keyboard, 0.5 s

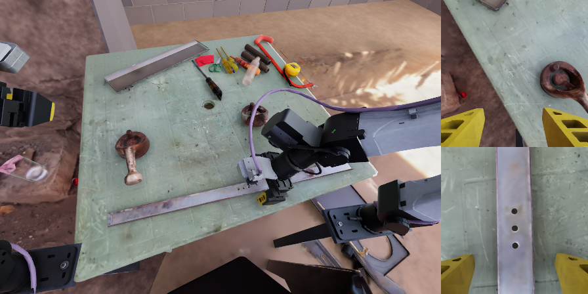R 120 464 175, -47 87 -12, -24 1 97, 69. L -352 286 259, 12 81 58, 98 0 -21, 50. Camera 481, 5 85 53, 100 -6 0

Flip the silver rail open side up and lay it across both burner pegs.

R> a1 r1 s1 L> x1
